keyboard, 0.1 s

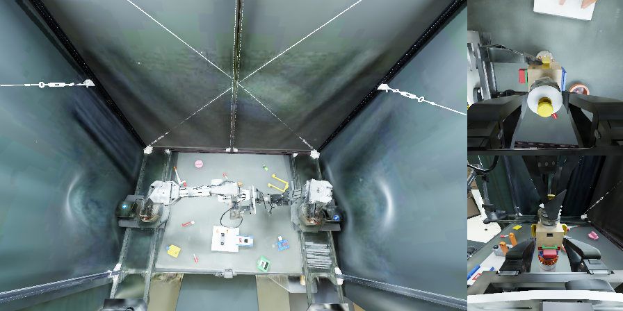R 52 1088 240, -100 0 -5, -5 0 100, 52. L 30 1028 240, 0 100 2, -100 0 -8, 40. Camera 1252, 3 90 43, 100 -3 0

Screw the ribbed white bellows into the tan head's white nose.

R> x12 L> e8 x11
